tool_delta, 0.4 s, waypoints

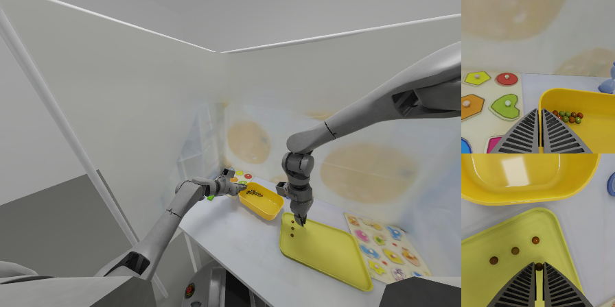R 325 550 376, 30 95 1, 72 -23 66, 10. L 88 539 604, 66 49 57, 71 -17 -68, 4. Base. Camera 592, 0 46 89, 100 0 0

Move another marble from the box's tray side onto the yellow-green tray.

R498499506500500500496 L500500500500500499496 B500500500
